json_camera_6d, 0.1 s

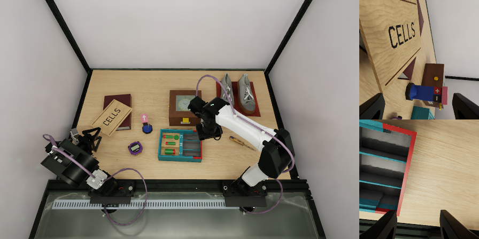R 127 77 895, 5 46 89, 98 -20 5, 43. L -393 71 946, 45 -59 67, 23 -65 -73, 69. Camera 961, 1 -50 -86
{"right": {"position": [0.127, 0.077, 0.895], "rotation": [-0.206, -0.863, 0.460, 0.977, -0.204, 0.055], "gripper": 0.043}, "left": {"position": [-0.393, 0.071, 0.946], "rotation": [-0.865, -0.477, 0.154, 0.228, -0.648, -0.726], "gripper": 0.069}}

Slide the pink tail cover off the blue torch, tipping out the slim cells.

{"right": {"position": [0.107, 0.053, 0.892], "rotation": [-0.263, -0.940, 0.216, 0.964, -0.264, 0.023], "gripper": 0.068}, "left": {"position": [-0.370, 0.066, 0.948], "rotation": [-0.740, -0.663, 0.113, 0.385, -0.554, -0.738], "gripper": 0.070}}
